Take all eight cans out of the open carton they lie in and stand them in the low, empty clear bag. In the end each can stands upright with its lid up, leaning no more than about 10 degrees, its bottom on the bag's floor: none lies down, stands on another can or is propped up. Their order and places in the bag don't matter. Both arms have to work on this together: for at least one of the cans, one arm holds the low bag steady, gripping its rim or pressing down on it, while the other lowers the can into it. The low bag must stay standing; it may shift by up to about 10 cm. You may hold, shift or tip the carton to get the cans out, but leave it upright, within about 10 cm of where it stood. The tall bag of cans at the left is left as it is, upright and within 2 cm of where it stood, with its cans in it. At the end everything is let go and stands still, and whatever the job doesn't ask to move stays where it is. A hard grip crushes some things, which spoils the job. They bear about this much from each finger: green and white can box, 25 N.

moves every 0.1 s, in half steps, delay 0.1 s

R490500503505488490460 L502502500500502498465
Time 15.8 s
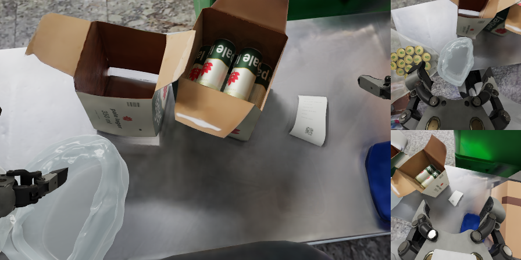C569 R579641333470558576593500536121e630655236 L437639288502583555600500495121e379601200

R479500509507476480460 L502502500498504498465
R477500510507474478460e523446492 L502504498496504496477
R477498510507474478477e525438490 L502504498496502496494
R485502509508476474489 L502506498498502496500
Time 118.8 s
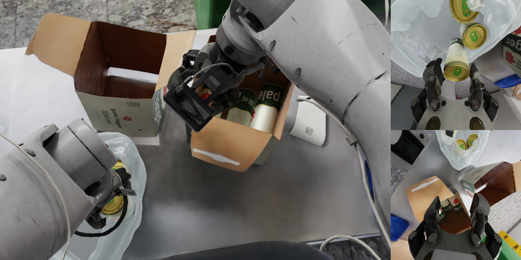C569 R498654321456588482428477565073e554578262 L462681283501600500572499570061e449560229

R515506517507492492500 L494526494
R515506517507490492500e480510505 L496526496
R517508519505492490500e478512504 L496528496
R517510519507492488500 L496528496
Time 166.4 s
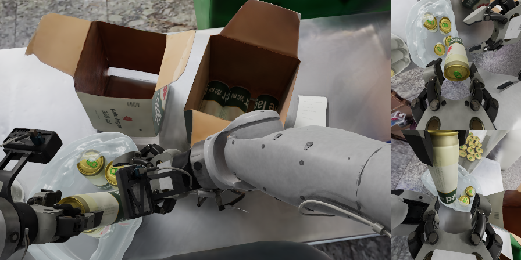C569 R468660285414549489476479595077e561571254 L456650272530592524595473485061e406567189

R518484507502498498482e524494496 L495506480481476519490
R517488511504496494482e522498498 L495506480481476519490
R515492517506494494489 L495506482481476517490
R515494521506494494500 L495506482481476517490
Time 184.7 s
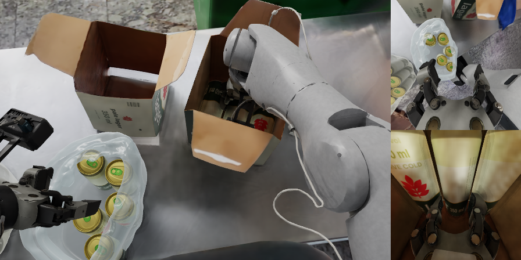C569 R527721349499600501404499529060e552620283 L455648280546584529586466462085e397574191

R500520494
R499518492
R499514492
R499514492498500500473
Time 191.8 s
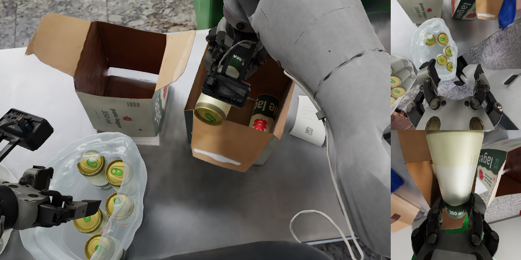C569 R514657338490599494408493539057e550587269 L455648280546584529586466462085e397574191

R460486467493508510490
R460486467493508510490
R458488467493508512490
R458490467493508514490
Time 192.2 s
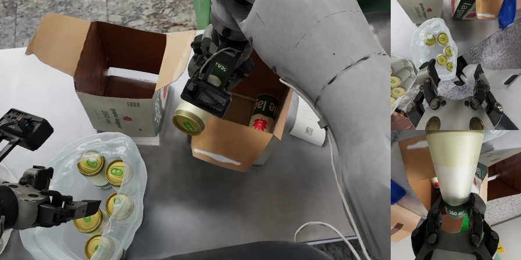C569 R506655331482598490412489546057e550584266 L455648280546584529586466462085e397574191

R460492465491512515490
R460494465489514515490
R458496463489516517490e495482482
R457500461487516519490e492480477
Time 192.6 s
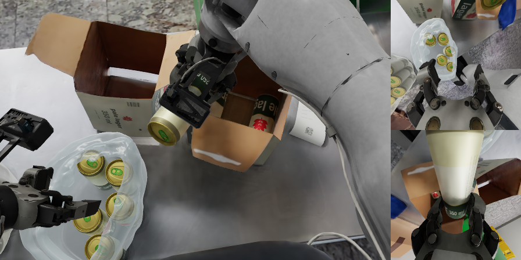C569 R496653323468593485420481556057e552581264 L455648280546584529586466462085e397574191

R460506463487518519490
R458508463485520521490
R459508461482522523490
R457508461484522525490
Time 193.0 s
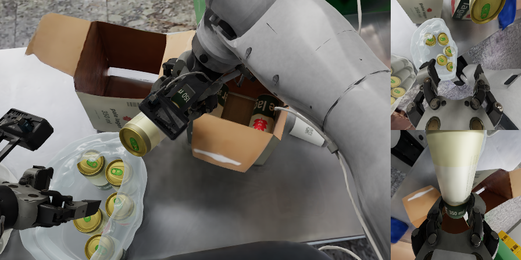C569 R488655317454587482430477568057e551578261 L455648280546584529586466462085e397574191

R459510459484522525490
R459510459482522523490
R459510459482522523490
R459512461482522523490
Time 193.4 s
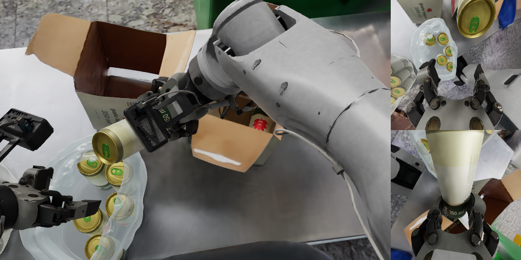C569 R478656309435574482447474581057e552575258 L455648280546584529586466462085e397574191

R459512459482522523490
R457512459482522525490e522498506
R457512455484518523490e527500510
R459508453482518523490
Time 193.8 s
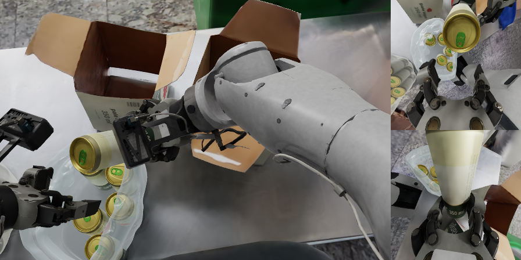C569 R469659302421560486466476591057e552574256 L455648280546584529586466462085e397574191

R469514450487512515490
R479520452493506508490
R483514461496504504490e510502505
R488510467e514502507
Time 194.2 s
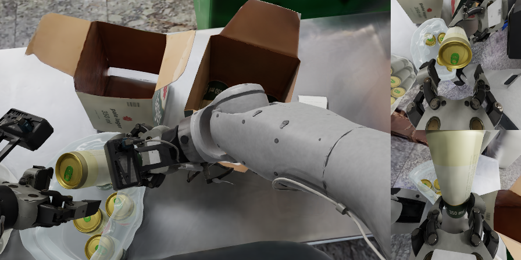C569 R463663292415552490475479595057e553574257 L455648280546584529586466462085e397574191

R492504473
R494506478
R493504481
R495504486
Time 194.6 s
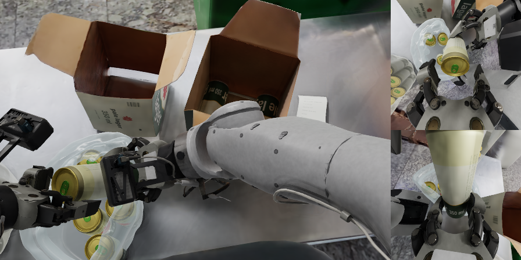C569 R462664289415551489476480595057e554574257 L455648280546584529586466462085e397574191

R495502488
R495502488
R495502486e508504507
R495502488e510504507
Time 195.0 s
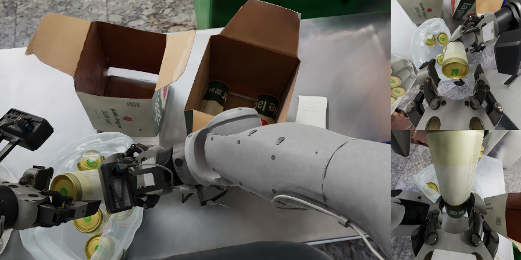C569 R462665286415552490476479595057e554574257 L455648280546584529586466462085e397574191

R497498492
R498498496
hold
hold
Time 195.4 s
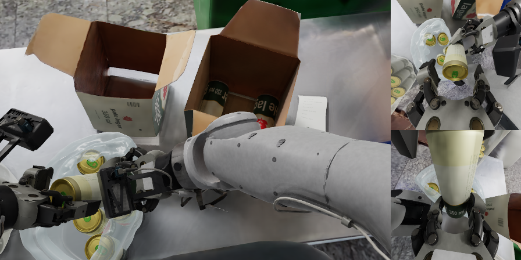C569 R462665285415551489476480595057e555574257 L455648280546584529586466462085e397574191

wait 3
L498502502500500500460
L496504502500500500460
L498504502500500500460
L500502502500500498472
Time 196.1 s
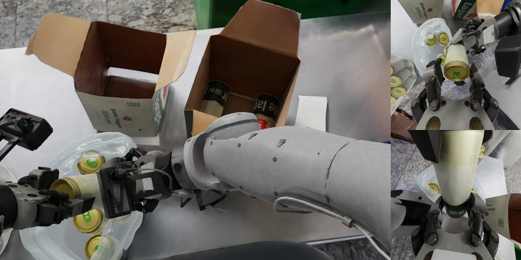C569 R461665285415551489476480595057e555574257 L454648280546584529586466462061e397574191

L500502500500500500472
L500502500500500500472
R498500500500498502522
R498500500500498502522
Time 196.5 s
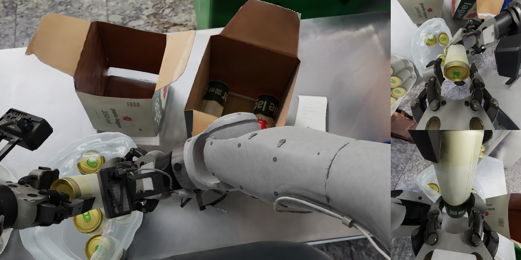C569 R461665285414550489476480595060e555574257 L454649280546584529586466462061e397574191

R502502502500500498517
R504506500
R502504500
hold
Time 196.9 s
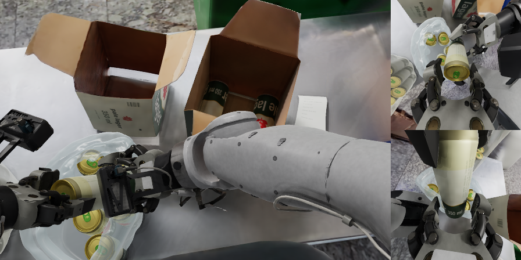C569 R461665285414550489476480595077e556574257 L454649280546584529586466462061e397574191

hold
R508494501 L494498494
R514486501 L489498487500500502490
R516478503 L485502481495504508490
R518476503 L483504479493506514490
R518476505 L481504481491508517490
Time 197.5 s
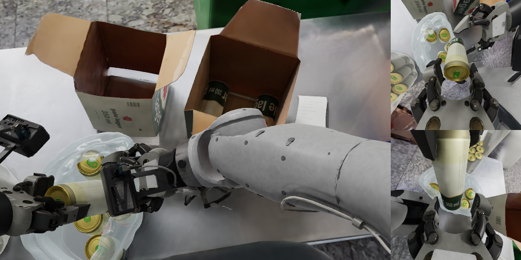C569 R464662285415551488475480595077e558572256 L451649276542587526587469462061e398574189

R518478505 L483502483491508519490
R518480505e528494496 L483504483491508519490
R518480505e528494496 L483504481491508519490
R516480507502498500488 L481504481491508519490
